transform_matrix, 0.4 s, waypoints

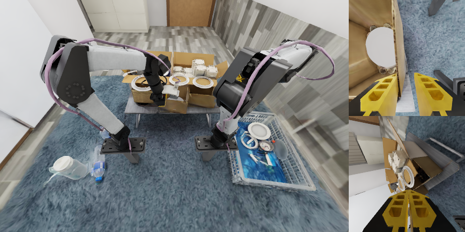R 215 -314 482, 72 39 -58, -51 -27 -82, 0. L 196 32 349, 3 -25 -97, -99 16 -7, 28. Camera -248 -3 799, 61 -3 -79, -3 -100 2
right matrix: 0.470 -0.513 0.718 0.215 -0.883 -0.268 0.386 -0.314 -0.006 -0.816 -0.579 0.482; gripper: 0.000
left matrix: -0.168 -0.985 0.028 0.196 -0.955 0.156 -0.253 0.032 0.245 -0.069 -0.967 0.349; gripper: 0.028

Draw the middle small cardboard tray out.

right gripper: 0.001
left matrix: -0.162 -0.987 0.021 0.195 -0.955 0.151 -0.256 0.033 0.249 -0.061 -0.966 0.382
